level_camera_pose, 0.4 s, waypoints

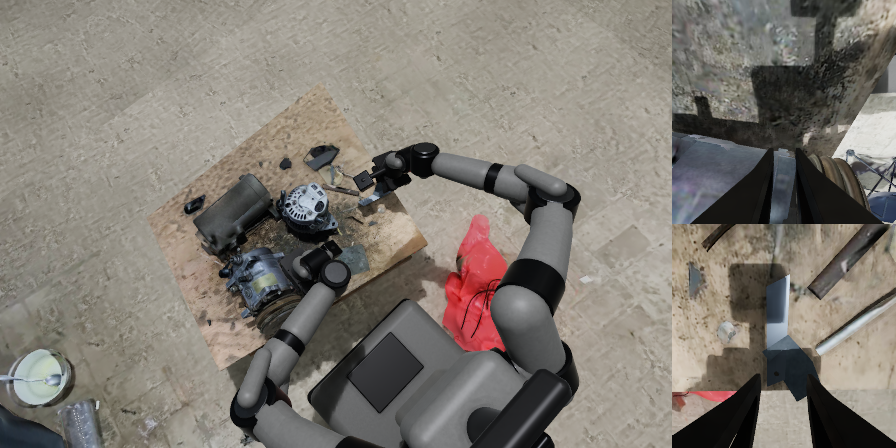R 128 1114 480, -16 98 -8, -47 -1 88, 33. L -97 1094 203, -17 97 -15, 63 -1 -77, 16. Camera 1160, 0 95 31, 100 0 0
R532779370484598492453499588033 L476774301483597485563499423016

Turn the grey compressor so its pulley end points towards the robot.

R532779370484598492453499588032 L484772307485598486565499424000
